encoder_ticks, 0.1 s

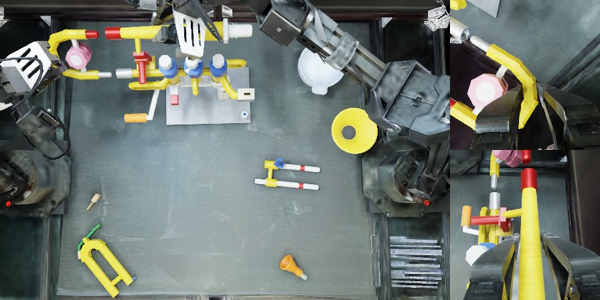R joints -33 32 -44 26 64 -39, 266 109 277, -2 71 -71, 100 5 2, 23. L joints 48 -37 37 2 63 106, 206 303 235, 34 -28 -90, -43 80 -41, 16. Camera 1 -5 857, 8 -2 -100, 0 -100 2
1669,2413,1548,2346,2773,1606,23,2596,1628,2470,2073,2768,3260,16

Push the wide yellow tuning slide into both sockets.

1669,2413,1548,2346,2773,1606,0,2582,1635,2469,2087,2768,3236,0
